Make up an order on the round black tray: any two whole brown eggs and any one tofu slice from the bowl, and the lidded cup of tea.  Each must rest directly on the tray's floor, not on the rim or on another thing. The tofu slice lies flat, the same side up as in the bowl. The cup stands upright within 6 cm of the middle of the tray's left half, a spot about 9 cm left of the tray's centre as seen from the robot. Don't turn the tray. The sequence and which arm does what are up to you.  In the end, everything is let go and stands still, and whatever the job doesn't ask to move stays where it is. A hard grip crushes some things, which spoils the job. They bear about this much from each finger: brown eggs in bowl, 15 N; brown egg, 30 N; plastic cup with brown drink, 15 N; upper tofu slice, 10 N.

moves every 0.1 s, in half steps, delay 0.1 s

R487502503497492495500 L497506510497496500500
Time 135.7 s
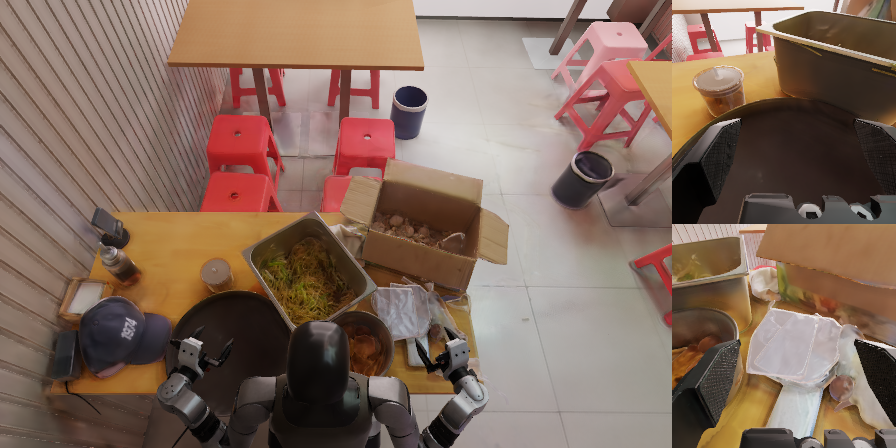C558 R563759332462525589593508537083e551763263 L427761332537528588593497462082e441768268

R475504502495484491500 L495512519496492502500
R466504503493476486500 L491518526493490502500
R472504503493480489500 L493514521495494503500e491490492
R472504503495480488500e520480491 L492514519494492501500e489490491
R467506502493478486500e522476489 L495514522497494500500
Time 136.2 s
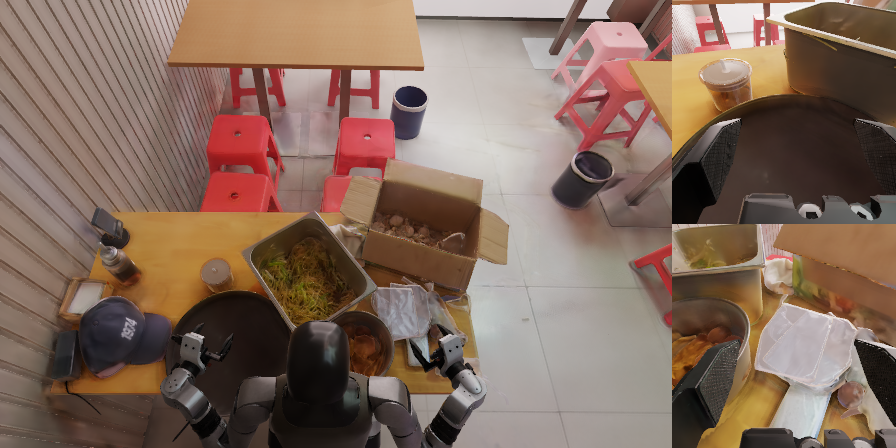C558 R559760333454531583588503547083e553762263 L425764336531533589595496468082e440768269

R463504503494474485500 L494514529497492500500
R469500503496480492500 L495512522496494502500
R472502503496480492500 L492514522495492503500
R470504501496478489500 L491516524493490502500
R465504502494474485500e527476502 L490516528493490502500
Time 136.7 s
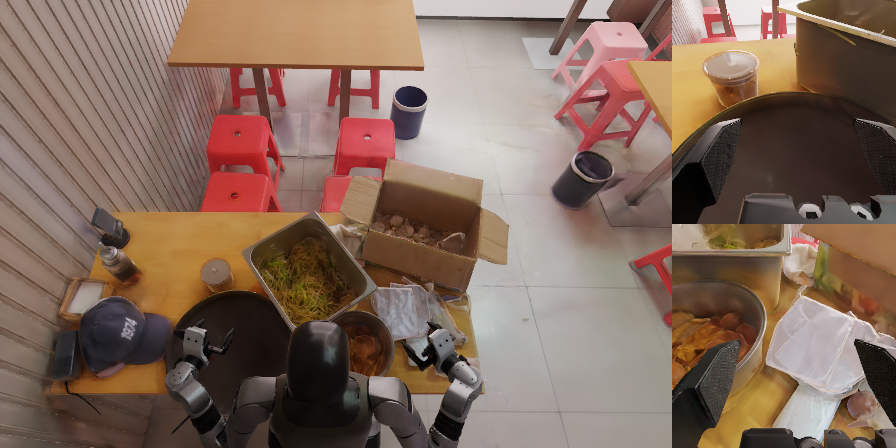C558 R552761334444539574579499561083e557758263 L424767341527535590596495473082e439768270

R473504501496482489500e523476498 L492514519495492503500
R473504501496480489500 L492514519495492503500
R469502503496478492500 L491514524495490503500
R466504503495474488500 L490516528494488501500
R476504501496482492500 L492512519496490502500
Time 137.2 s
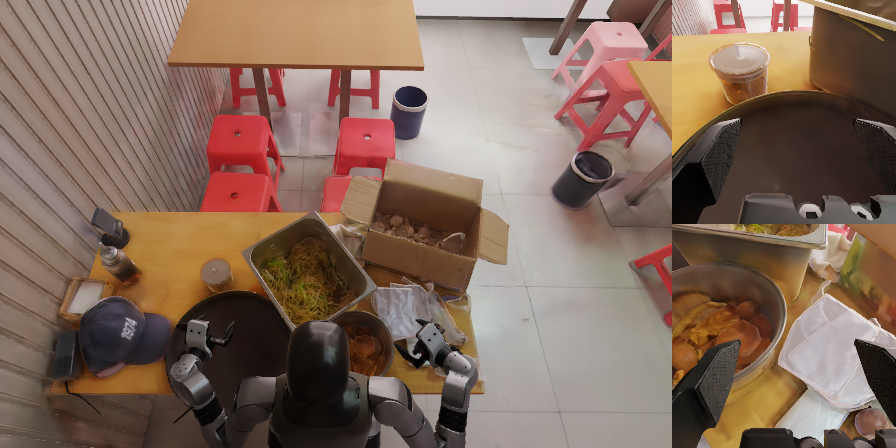C558 R546763334437547562568494573083e562754265 L423771347520539590598495480082e438769273

R479506501495482491500 L492514519495490503500
R476506501495478488500 L491514524495490503500
R470506501494472485500e530472520 L491514529495490503500
R469508500494472485500e531470523 L489516529493488502500
R469508500494472485500 L489516529492488504500
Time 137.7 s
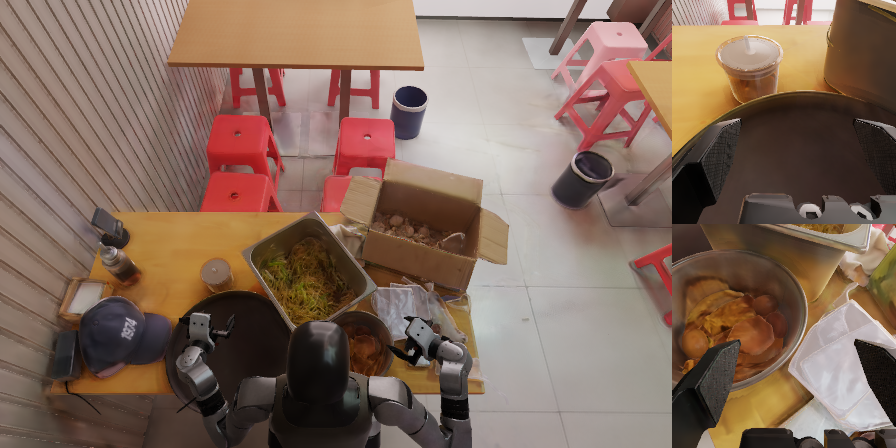C558 R541764334433557548553492584083e567750269 L421774352513543589599495488082e438770278

R470506501495474491500 L490514525492488504500
R470506501495472488500 L490514525492488504500
R472508500494470485500 L490514528493486502500
R479508501493474486500 L491512524495488503500
R480510502493474486500 L491512524493488505500
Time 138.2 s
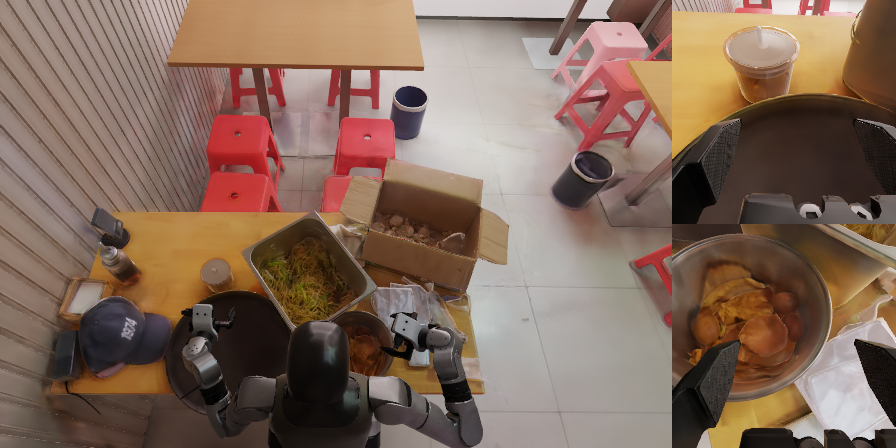C558 R534766334430565530533491594083e573745277 L419777357505548588600496497082e437771283

R480510502494472485500 L491512526492488504500
R484510500496476486500e515466536 L494508523493490502500
R487510500494476485500e512464536 L492508522493488502500
R486508501496476486500 L492508519493488502500
R483506504496476489500 L493506521495488503500
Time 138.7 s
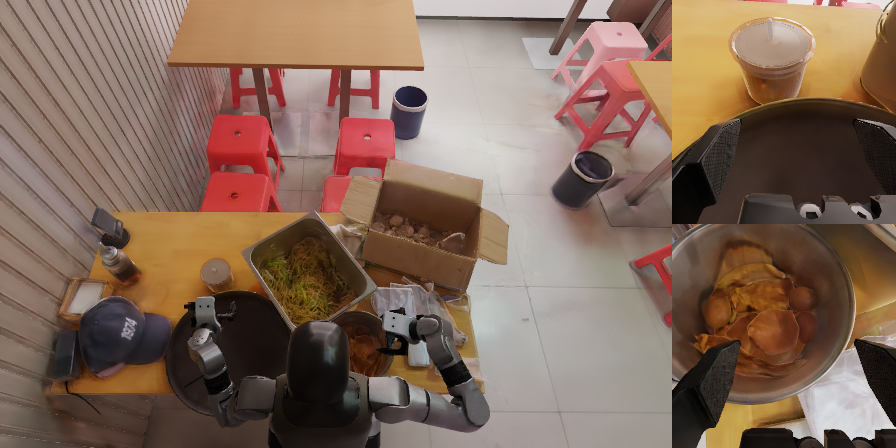C558 R530768335434574514512492599083e575739285 L418780362497552585600497505082e438771289

R487510500495476488500 L495508519493490502500
R490510500494476485500 L493504521495490503500
R493510499494478485500 L495504519493490502500
R497510500496486489500 L494500513496492502500
R499510502498486490500 L497500513496492502500
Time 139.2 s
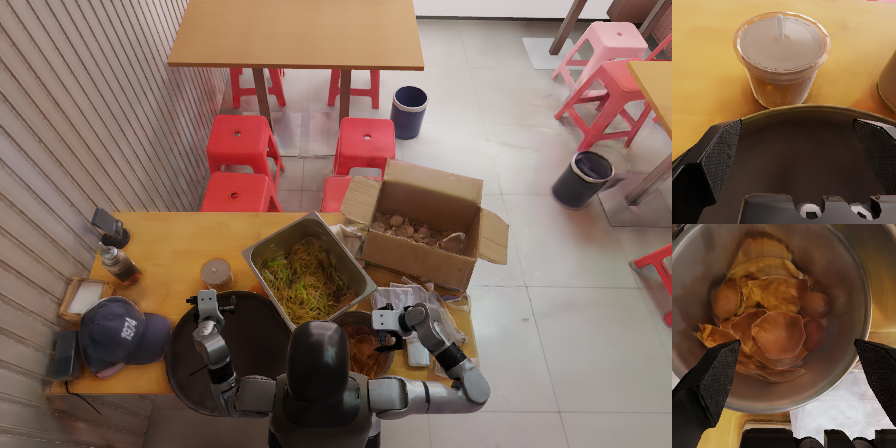C558 R527770334440580500494495600083e576735294 L417782365491557582599497512082e438771294

R499508504499484489500e497482526 L496500515497492503500
R499506507501482486500e496480530 L497500516497492503500
R500510503499484486500 L499500514496494502500
R499508502499490492500 L498498512
R502508504500490490500 L498498512496494502500
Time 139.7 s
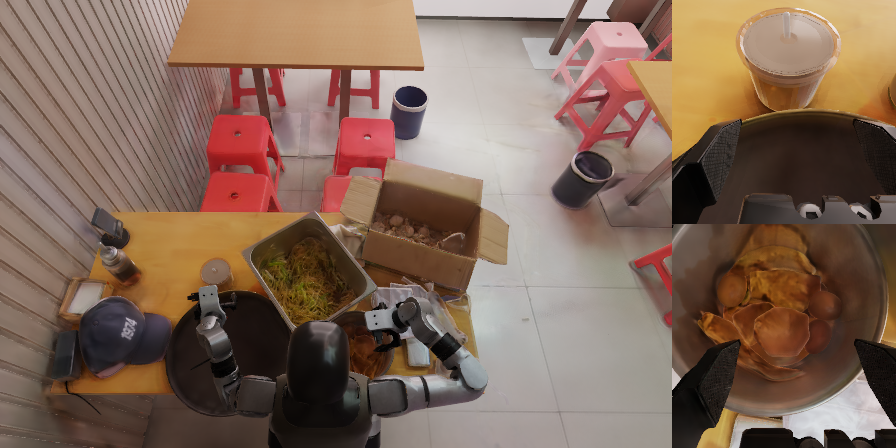C558 R526772334447584492481498598083e575733300 L417783367487559579598498517082e439771298

R502506504502488488500 L497496513497492503500
R499506507503484487500 L497494516497492503500
R501508506501484486500e494490526 L499498514497494500500
R502506507500488490500e496486520 L498496512497494500500
R503508505502488488500 L500496513497494500500
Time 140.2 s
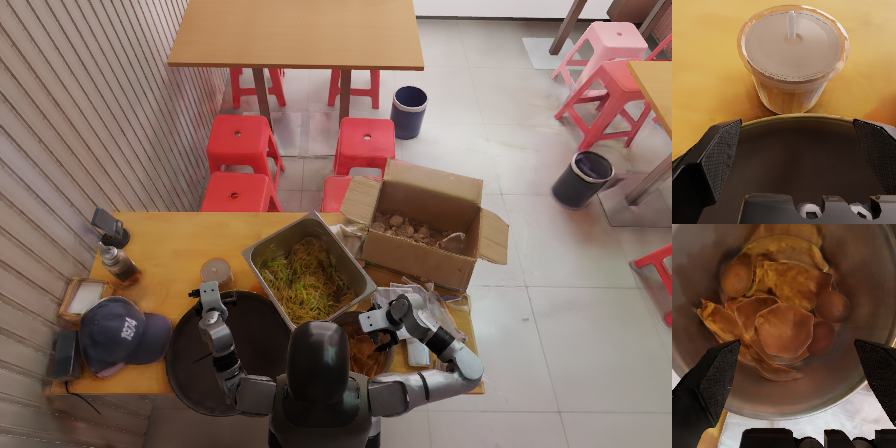C558 R525774334455588486470500595083e574734304 L416784369483562577597499523082e440770301

R502508504503486490500 L500496513497494503500
R501506508506484487500 L501496514496494502500
R501508508506482487500 L501496514496492502500
R501504508505488491500e493486518 L500496513
R504500508505494494500e498482509 L501496508
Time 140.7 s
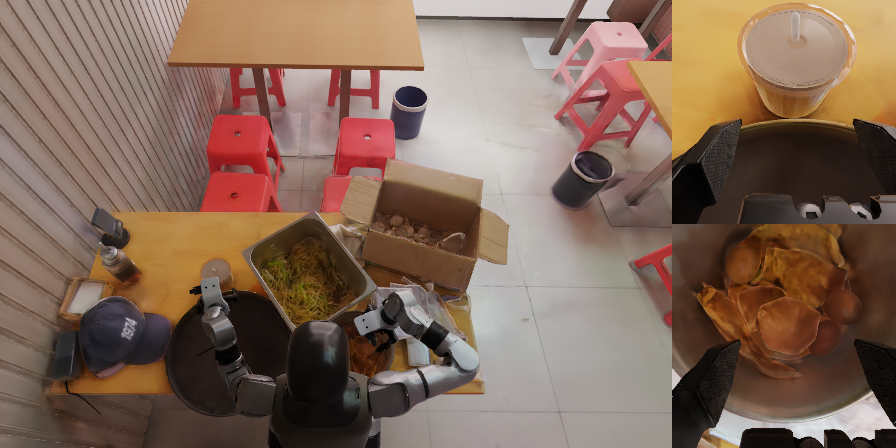C558 R525776333464591482459502591083e573733308 L415784371479565573596500528082e440770304

R502496507 L501492506
R496496505 L502490507
R496492507 L502490507
R498492509 L501488508
R498492509 L502490507
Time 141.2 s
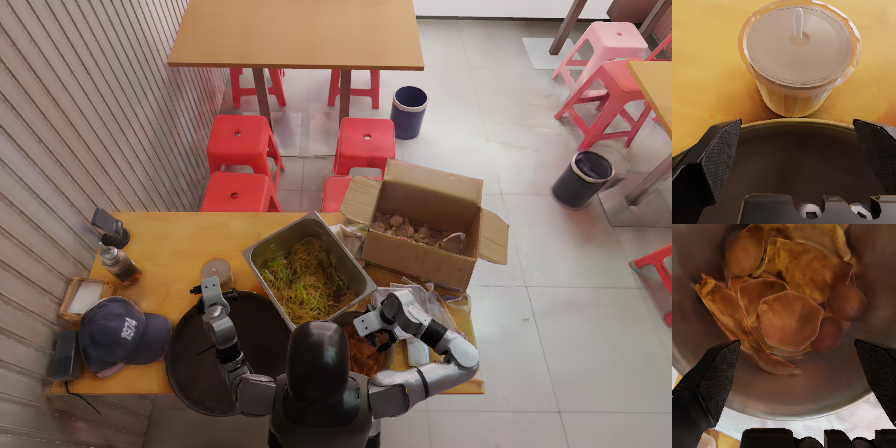C558 R525776334466592482458502591083e572731309 L415784371479565573596500528082e441769305

R499494507 L502492504
R499496504 L500496503
hold
hold
hold
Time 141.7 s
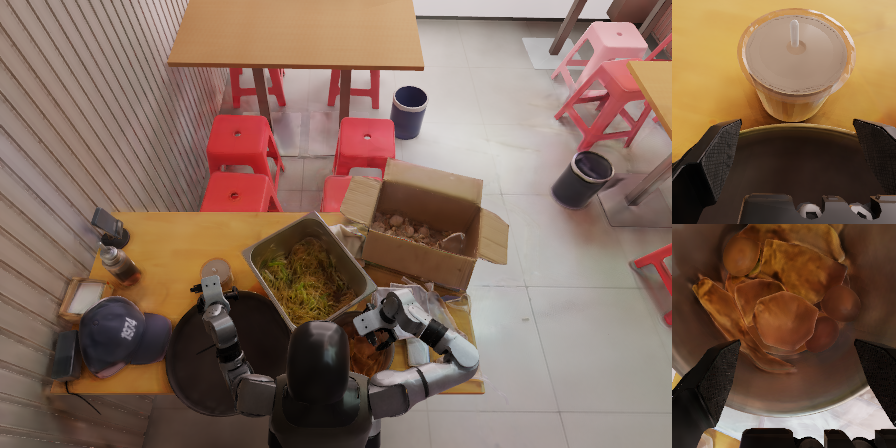C558 R525776334465592483458501591083e572731309 L416783372478564574596501528082e441769306

hold
R494510498502494494486 L497506510
R488520495505488488486 L493512518500498500500
R488526493507484485491 L492516522
R494528492507486485500 L492518522503498500500
R495528493507488485500e490496518 L492516519
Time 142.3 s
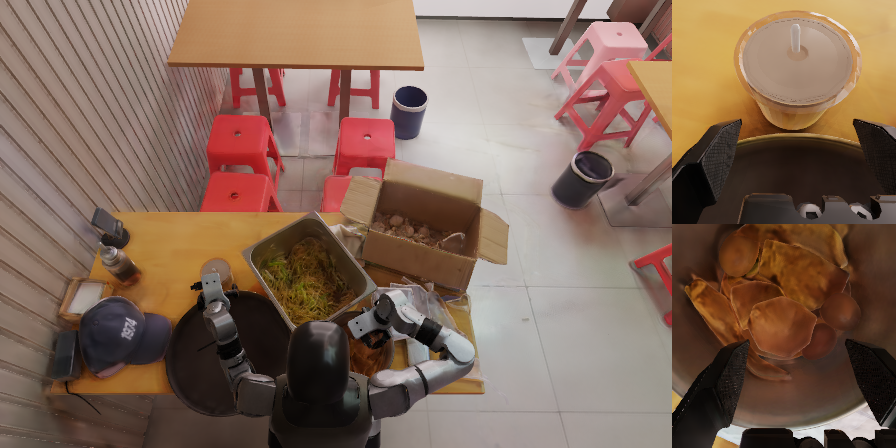C558 R523778334471594484452500588069e571733312 L415785375478564574596501529082e442769307

R494526495506488487500e489492520 L492514519
R495524493505490488500 L492512516
R498526490502492491500 L494512516
R499522494502494494500 L494510513
R501520498503496497500 L495510512
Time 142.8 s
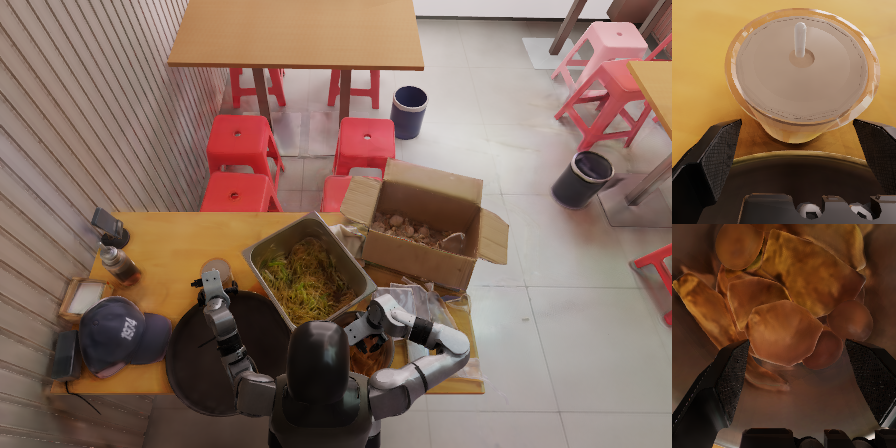C558 R521783333478596485447501585069e569733315 L413788379477563574596500529082e442769309

R500518500 L497508510
R500518500503498497500 L495506512502498501500
R500516500e496494507 L497506510
R501514498e498492506 L498506509
R501514496 L498504509
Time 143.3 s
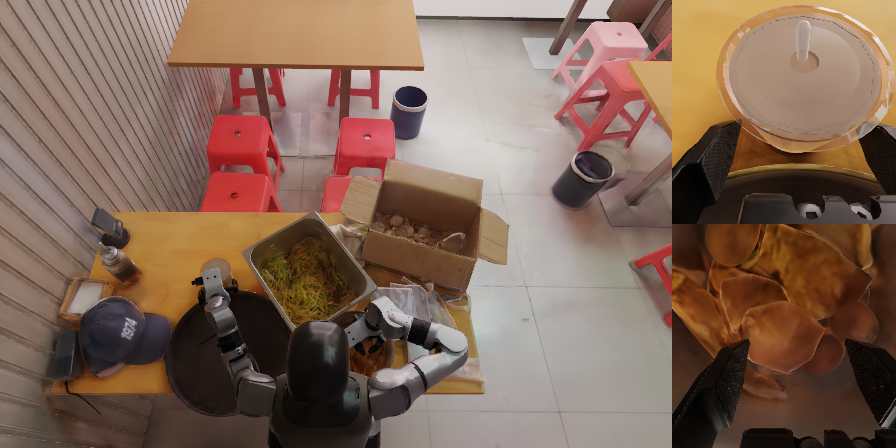C558 R521785334480597488446499584069e568733316 L412790381476563574596501530082e443768310

R502516491 L498504509
R501514496 L498506509
R501514496 L495506509
R500514497 L497504510
R501516498 L497504510
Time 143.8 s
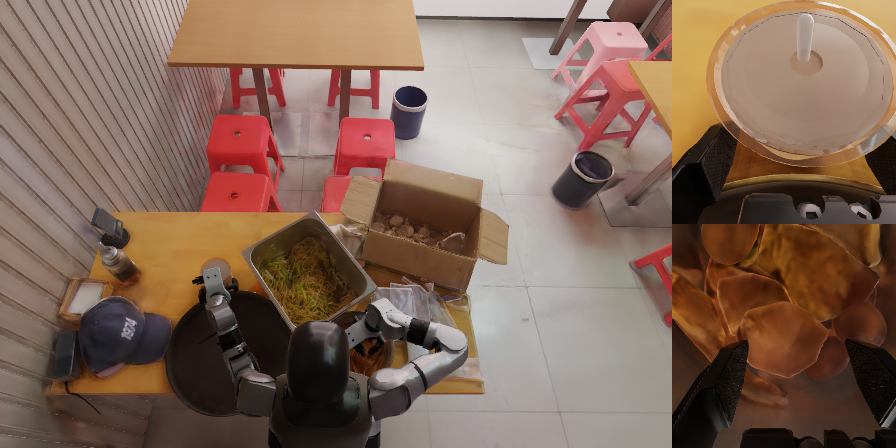C558 R521787333480597486446501584069e568733316 L412792382477563574596501530082e443768311

R501516498 L495502509
R501516498 L495502509
R501512498 L494500508
R501508498 L495498506
R501506498 L497496503
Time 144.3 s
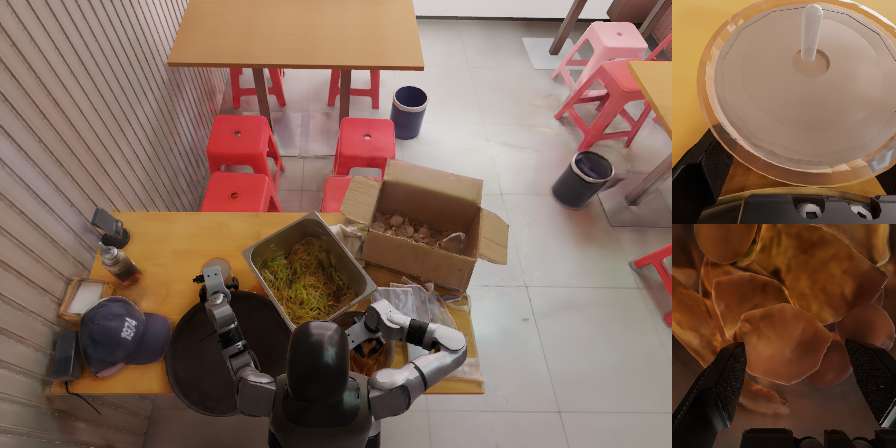C558 R521789333480597486446501584069e568734316 L412793384477563574596501529082e443767312

R501504498 L496494502
R501504498 L496494502
R501504498 L499494502
L499494502
L499496502
hold
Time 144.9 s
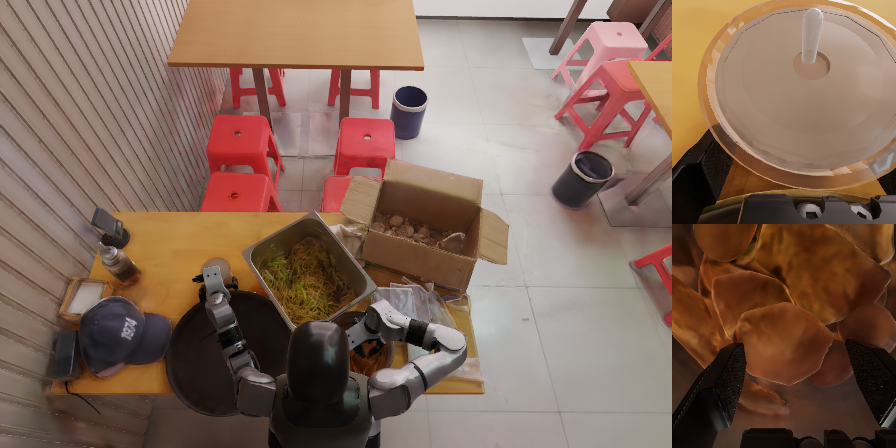C558 R521790333480597486446501584069e568735316 L411793384476563574595501530082e443767312

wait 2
R500500500500498500495 L500498500500500500495
R500500500500498500495 L500500500500500500495
R500500500500500500494 L500500500500500500494
R502500501500500500494 L502500501500500500494
R502500501500500500494 L502500501500500500494
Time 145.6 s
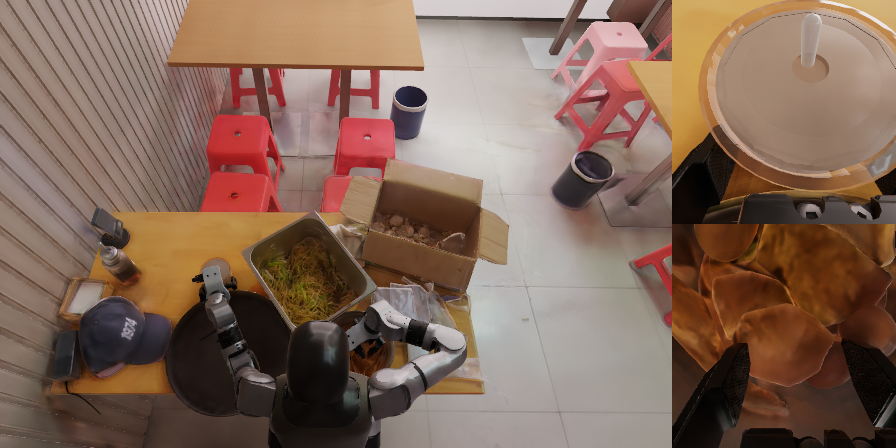C558 R521790333480597486445501584061e568735316 L411793384476563574595501530077e443767312

R500500500500500500494 L500500500500500500495
R500500500500500500495 L502500501500500500495
L500500500500500500495
L501500498500500500507
hold
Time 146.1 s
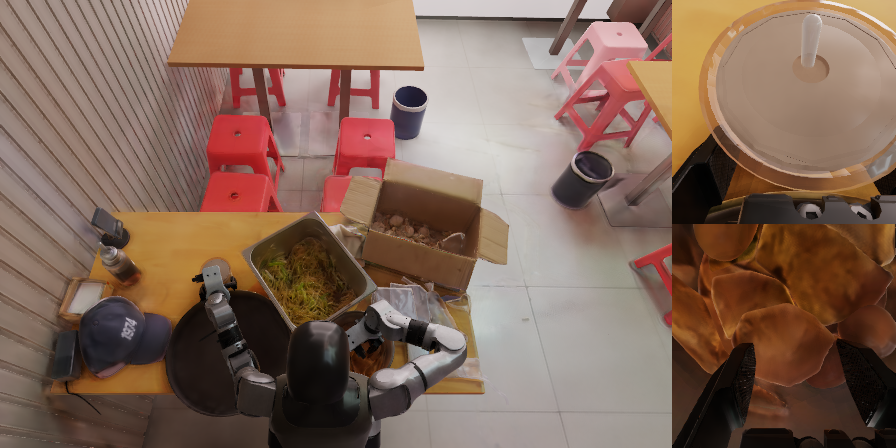C558 R521790333480597486445501584056e568734316 L411793384476563574595501530076e443767312

hold
R500488497 L500496500
R498476496 L498492499
R495468496 L497486500
R494466495 L496482502
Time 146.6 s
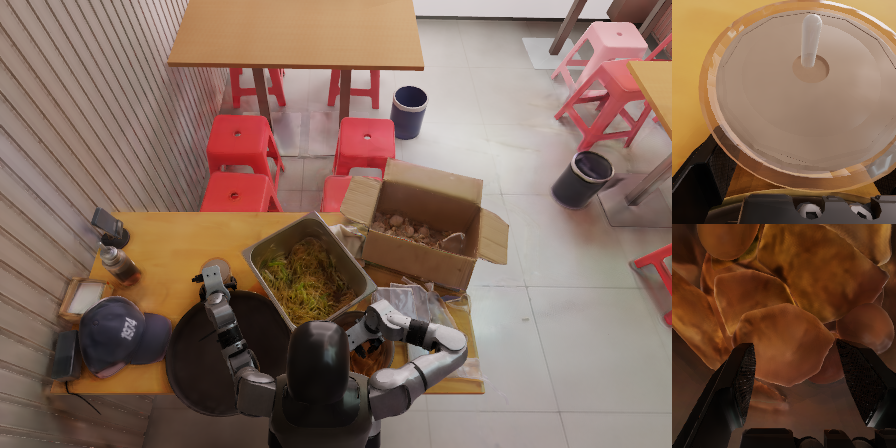C558 R521787333481597487445500583056e568734316 L411792384476563574595501530076e443767312

R495478496 L496486502
R494480495 L497488500
R491480495 L497488500
R491478495 L497486500
R491480495497498503500 L497488500
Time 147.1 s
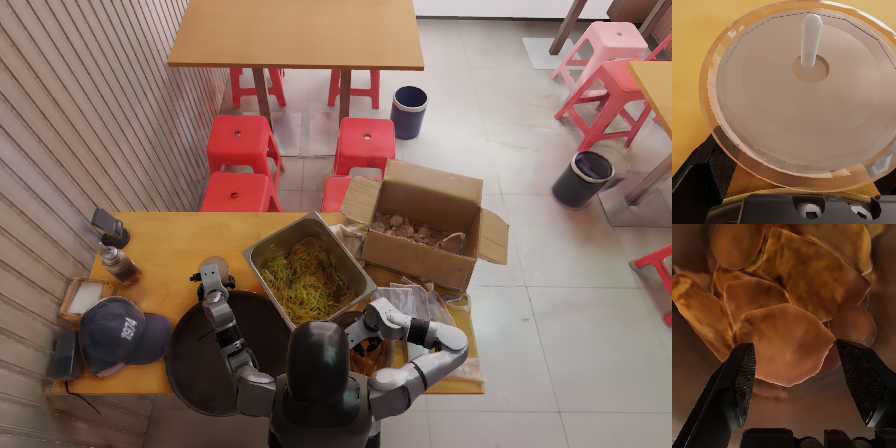C558 R520783332481597487445500584056e568731317 L410790383476563574595501531076e442766313

R491480495 L497488500
R491482495e498482506 L497488500
R493482496e496480507 L497488500
R495488493 L497490500
R496492492 L499490502
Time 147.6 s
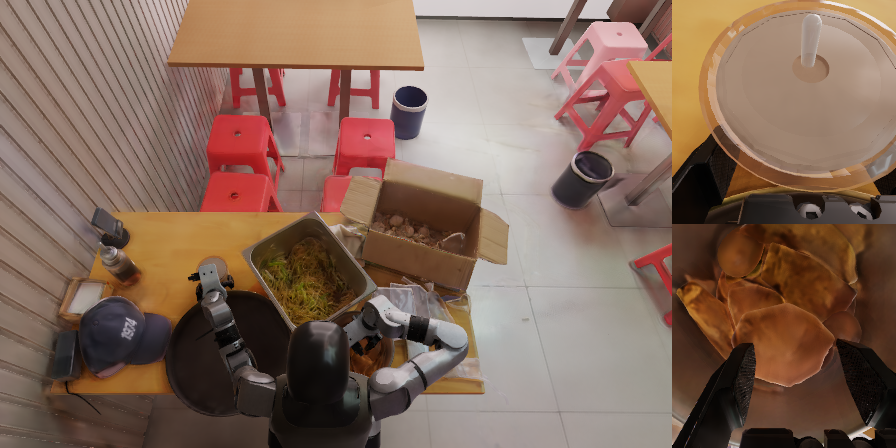C558 R519780332480597486444500583056e567729318 L410788383476563574595501531076e441766313

R495490496 L499490502
R495488496 L497490503
R494486498 L496490502
R493486496 L497490500
R493486496 L498494499
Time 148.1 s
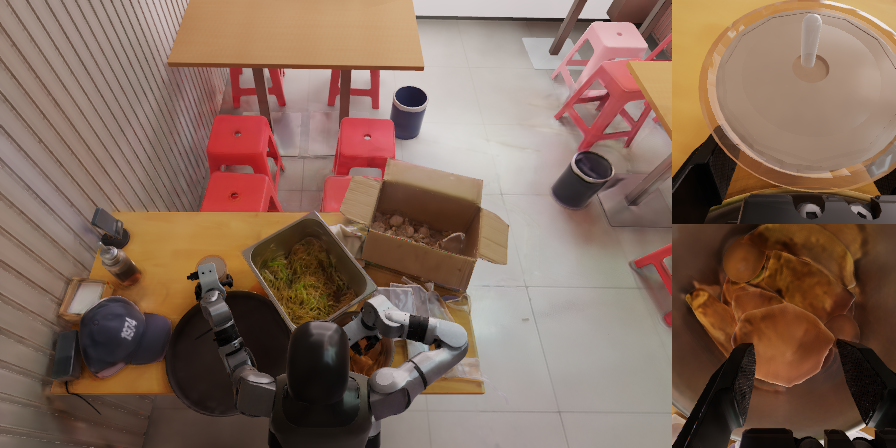C558 R518778331480597486444500583056e567728318 L409787383476563574595501531076e441765313

R493486496e497482503 L497492500
R493486496e497480503 L497492500
R497490495496500502500 L497492500
R498496493 L499492502
R500496497 L499492502
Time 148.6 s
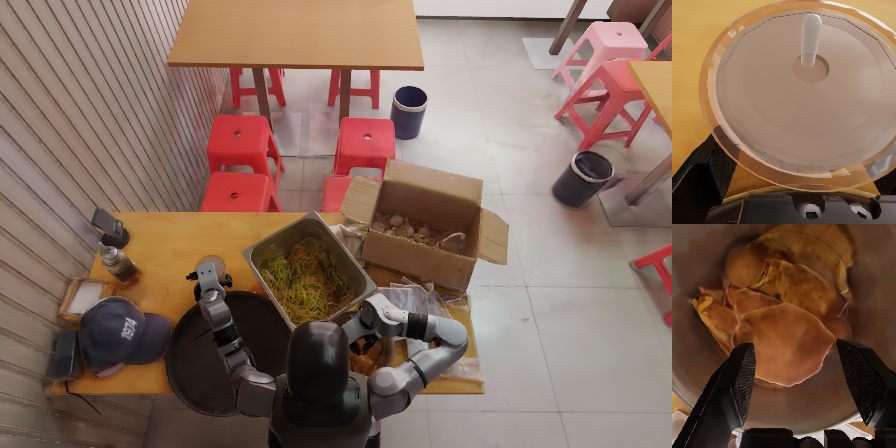C558 R517775331479597486444500583056e566725319 L409786383476563574595501531076e440765313

L499494502
L499494502
L499496502
hold
hold
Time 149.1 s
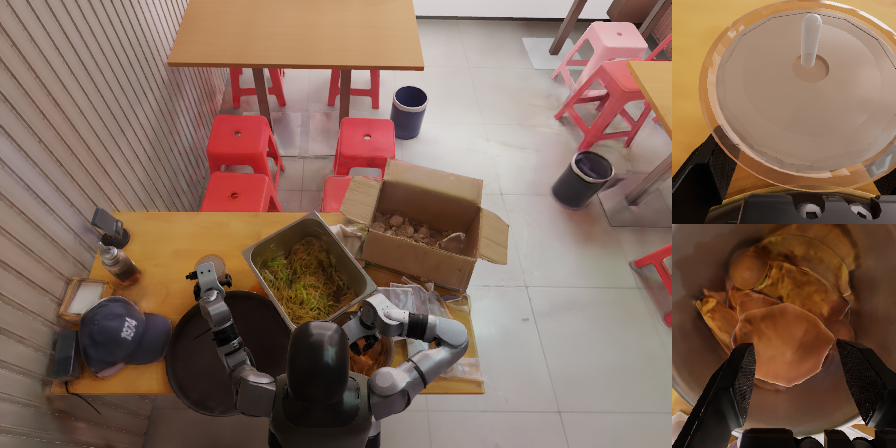C558 R517775330479597485444501583056e566725319 L409786383476563574595501531076e440765313

hold
hold
hold
R491492498 L495494496
R484482497 L494488492
R478476495499498502500 L492486488498502499500
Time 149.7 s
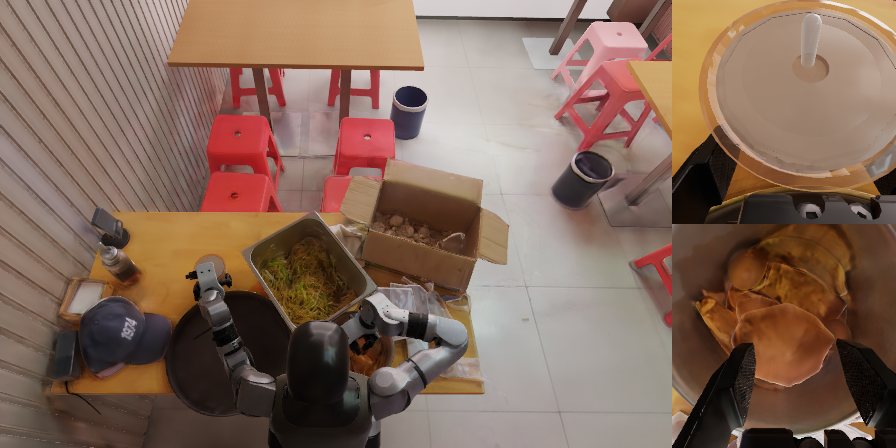C558 R515773331478597486444500583056e566725320 L409784383475562574595502530076e440765313

R478476489 L491490485
R478476489 L491492482
R478476489499498502500 L496494483
R479476491 L493494484
R481478492496500502500e485478511 L491494485500502497500
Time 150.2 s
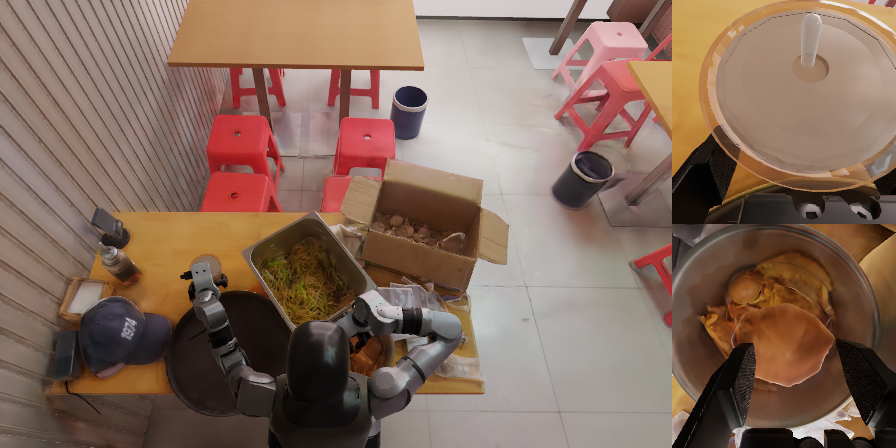C558 R510768330477596485443499582056e562722324 L407781381476562574596502529076e437764312

R479480493e483476512 L491498480
R478484492 L491500477
R474486491494500501500 L492502475
R474484494 L492500475
R473482495497500503500 L492502472498502499500
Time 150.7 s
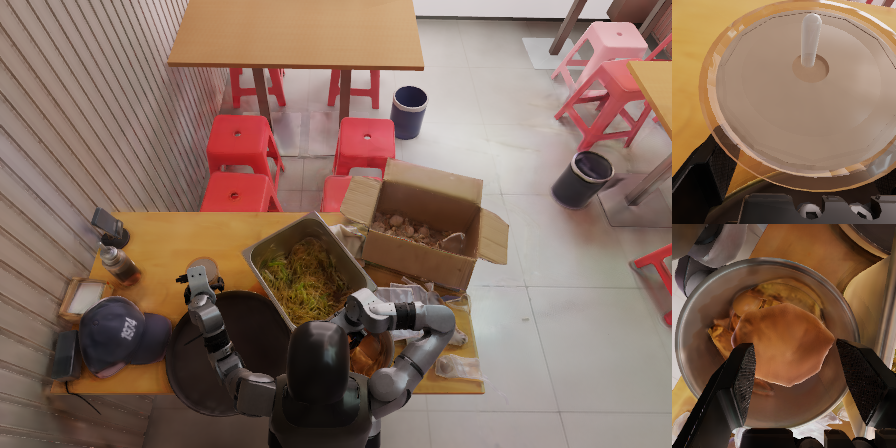C558 R505763328477596483442500581056e557719327 L405780377478562575596501528076e435764309

R471482497 L492502472
R471482497 L489500473
R474482500 L491500477
R474484500499502502500 L490502474
R472486500 L495504472500500497500
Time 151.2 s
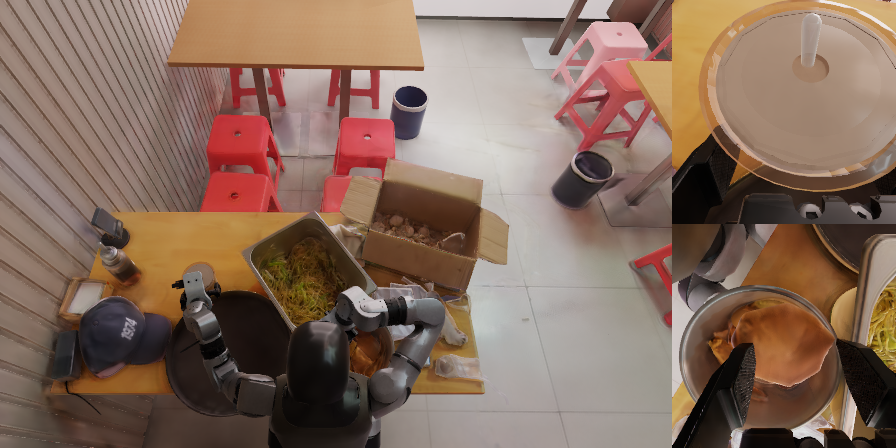C558 R500759327476595482441500581056e552717331 L404779372479562575597502526076e433765305

R467486499499502504500 L494504469
R466486500 L495502472
R467486502 L495502472498500499500
R467486502499502502500 L493502471
R469486500 L491502470
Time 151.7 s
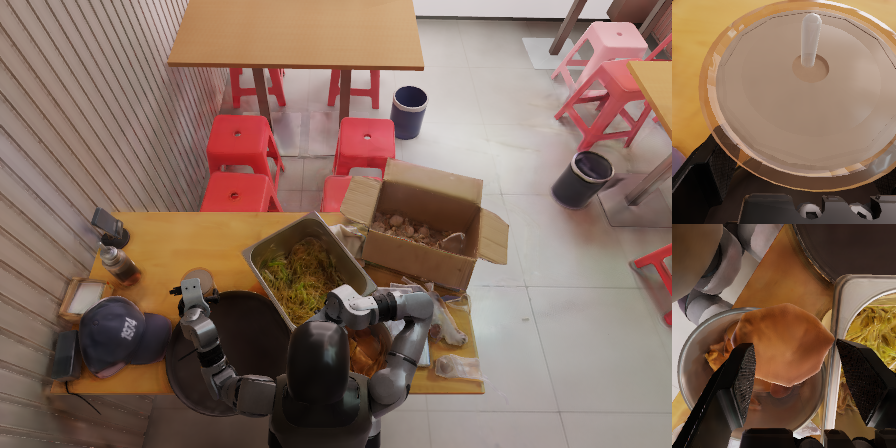C558 R493757327474595481441500581056e545716334 L404779367480563575597502524076e432765301

R470486501 L493502471500500497500
R470490501500502503500 L495504472
R467494502 L496504471
R463494501 L496504471
R463494503499502502500 L497504469498500499500
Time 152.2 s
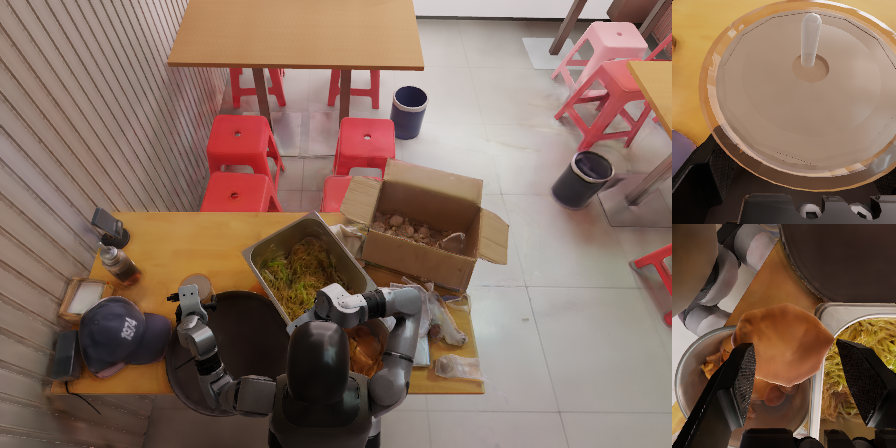C558 R486755326473594481441500580056e538715335 L404778363481562576597501523076e431766297

R463494503 L497506469
R465496505 L497506469
R466496503500502503500 L496504468
R469498506 L497506469
R469502506 L497508469498498496500
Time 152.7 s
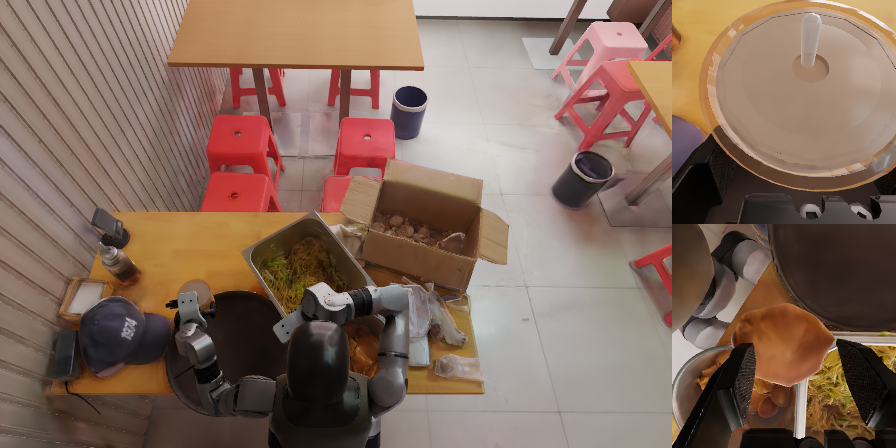C558 R479754325473594478441501580056e531714336 L404778358482562576598502522076e431767292

R465504505 L497508469
R464508506e468492497 L496510468
R465510508506504499500e467492496 L497508469500498497500
R467510502 L496508468
R467512499 L496506468498500499500
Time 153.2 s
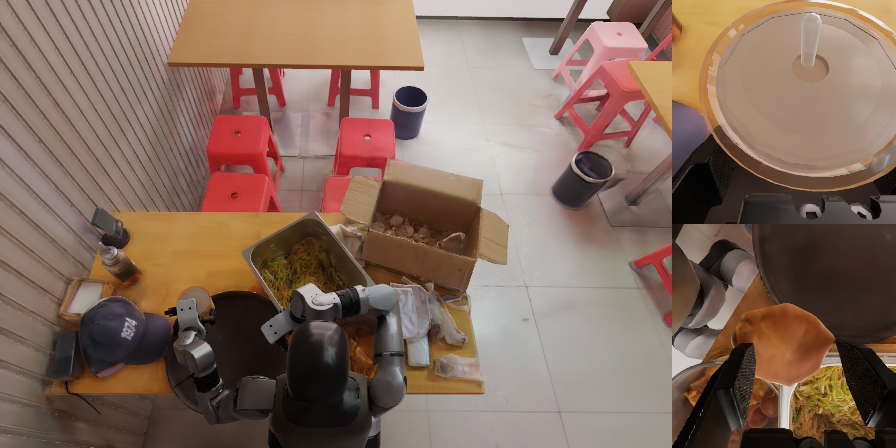C558 R471755325472594480441499581056e525714336 L405779353483562576598501521076e431767288

R467510502 L496506468
R469508503 L496506471
R471512504 L494506469
R472518505506504499500 L496508468
R472522505506504499500 L494510466500498497500
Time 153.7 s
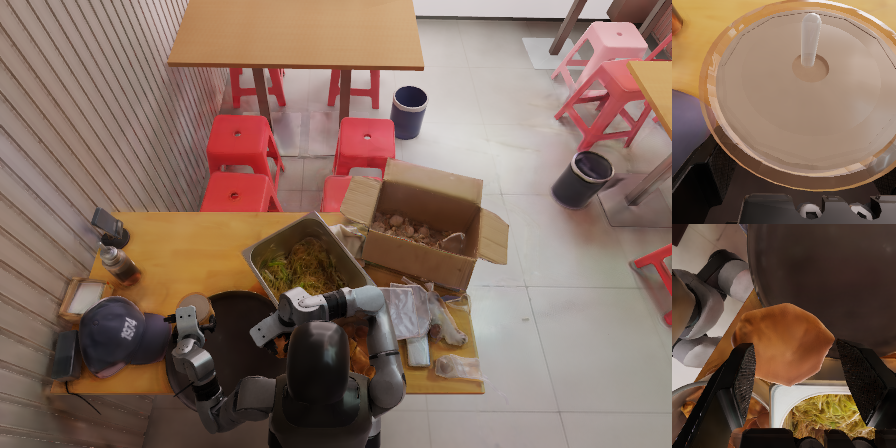C558 R465758324473594480441501581056e518715335 L405779348484562577598501520076e432768283

R473524504504504498500 L494510466
R474524507 L494510466
R473524504504502498500 L494508466
R473524504 L494508466
R475522505 L493508468497498500500
